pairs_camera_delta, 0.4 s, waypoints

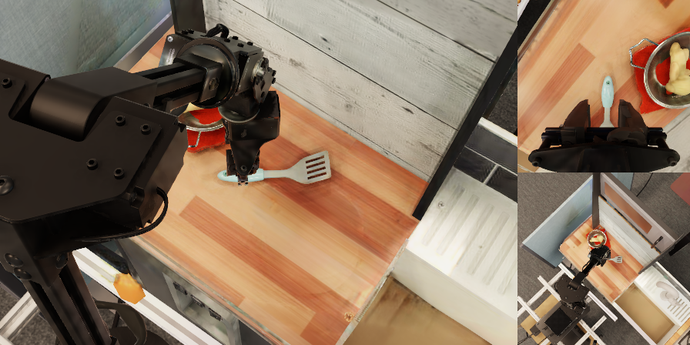R -19 -20 669, 0 43 90, -9 -90 43, 32. Camera 660, 0 -45 -89

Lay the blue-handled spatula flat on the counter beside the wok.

position x=-1 y=+2 z=-3 rotation rx=-1.3 ry=-0.5 rz=-0.1 grip=+1
